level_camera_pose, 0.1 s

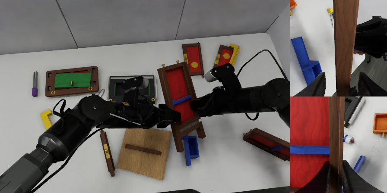R 144 566 206, -60 77 21, 74 44 50, 14. L 65 535 161, 80 58 15, 60 -77 -21, 39. Camera 760, 0 93 37, 100 -1 0
R536641301440577521574544550014 L516634290580558515560423479039

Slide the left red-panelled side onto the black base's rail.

R536641301440577521575544550000 L518635291580558515560422480039
